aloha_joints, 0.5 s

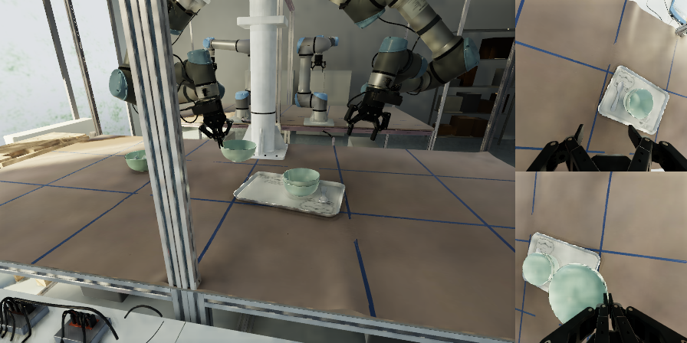R joints 41 -46 94 -92 124 56, 501 -74 183, -3 18 -98, 13 -97 -19, 4. L joints -57 -91 -117 -107 -132 -67, 442 422 214, 6 -22 -97, 24 -95 22, 88. Camera 1417 235 458, -91 -17 -37, -18 98 0
[-1.001, -1.587, -2.049, -1.869, -2.312, -1.176, 1.00, 0.720, -0.794, 1.641, -1.606, 2.158, 0.970, 0.05]

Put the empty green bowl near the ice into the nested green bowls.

[-1.001, -1.587, -2.049, -1.869, -2.312, -1.176, 1.00, 0.566, -0.439, 1.210, -1.430, 2.027, 1.222, 0.00]
